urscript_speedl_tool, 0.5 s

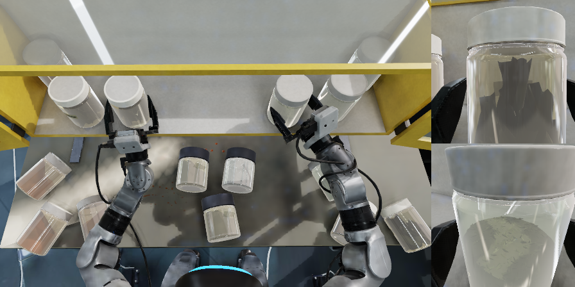R 165 550 352, -52 -8 85, 86 -1 52, 81. L -196 544 348, -12 -47 88, 99 2 15, 81. Camera 805, 0 91 41, 100 0 0

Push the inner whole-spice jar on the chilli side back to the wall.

speedl(in_tool([0.006, 0.000, -0.065, 0.00, 0.00, 0.00]), a=5) # right
rq_move(0) # right
speedl(in_tool([0.033, 0.001, -0.055, 0.00, 0.00, 0.00]), a=5) # left
rq_move(0) # left
